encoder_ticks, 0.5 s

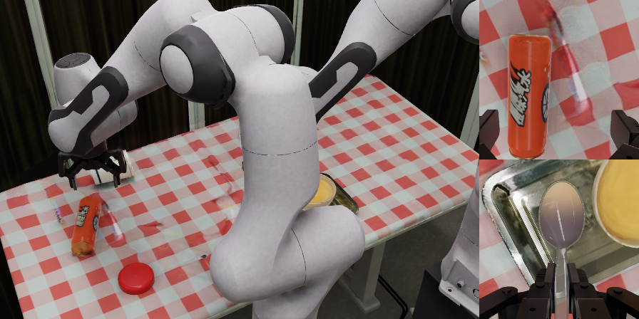R joints 31 7 10 -135 -5 134 24, 358 54 126, -9 -14 -99, -40 -90 16, 9. L joints -4 15 22 -125 -10 141 1, 538 420 140, 3 0 -100, -37 -93 -1, 85. Camera -538 626 1059, 69 -37 -63, -47 -88 0
2400,2132,2166,508,1988,3570,2320,9,1998,2223,2300,625,1938,3647,2058,85

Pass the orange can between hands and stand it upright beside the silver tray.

2419,2257,2150,549,1904,3598,2383,0,2042,2331,2285,709,1893,3645,2148,85
